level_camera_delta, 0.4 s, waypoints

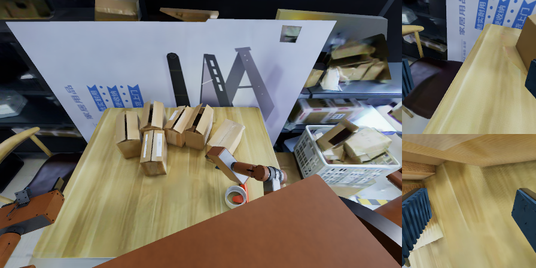R 53 663 402, -42 71 57, 64 67 -37, 63. L -524 555 237, -31 36 88, 94 -4 35, 88. Base. Head -21 50. Camera 756, 0 76 64, 100 0 0

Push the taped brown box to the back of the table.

R499507504500500499499 B500500500
